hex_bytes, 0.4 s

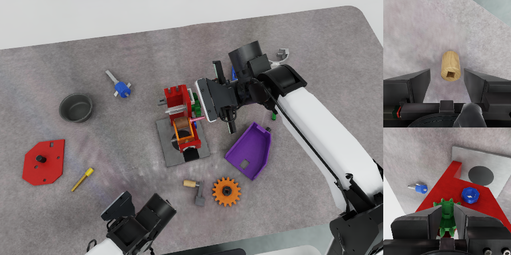R 33 562 304, -58 79 22, 23 42 -88, 18. L -130 708 27, -15 97 20, -78 1 -63, 48. Camera 748, 0 92 39, 100 0 0

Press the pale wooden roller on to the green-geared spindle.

800800800800800800FFF80580885480080080078C
